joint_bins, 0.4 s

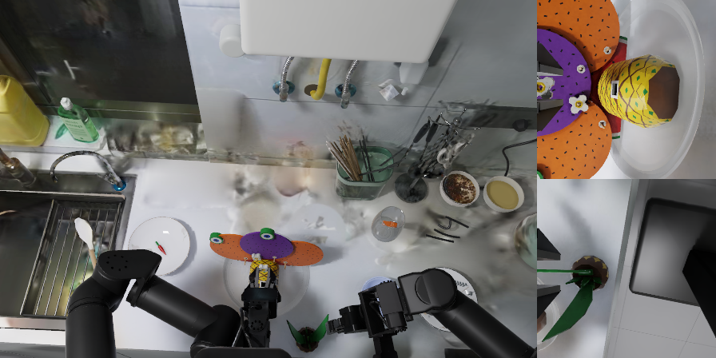R joints -53 -83 66 -127 31 -56 44, 231 -206 124, -8 42 -90, -19 88 43, 24. L joints -71 22 -116 -126 -95 26 -102, 351 -24 121, 83 -2 -55, -1 100 -6, 23. Camera 52 -26 1252, 45 0 -89, 5 -100 2

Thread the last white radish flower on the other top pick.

128 128 128 128 128 128 128 57 133 122 134 132 125 113 127 0
